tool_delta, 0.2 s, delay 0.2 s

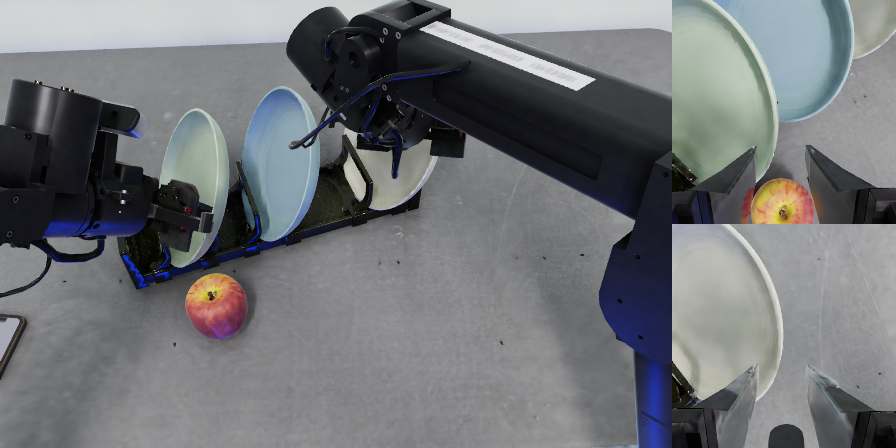R 104 439 487, 42 71 56, 90 -24 -37, 31. L -151 451 387, 44 70 56, 88 -18 -45, 31. Camera 621, 0 78 63, 100 0 0

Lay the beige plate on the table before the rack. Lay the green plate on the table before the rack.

R506497526499500500489 L507497522499500499489
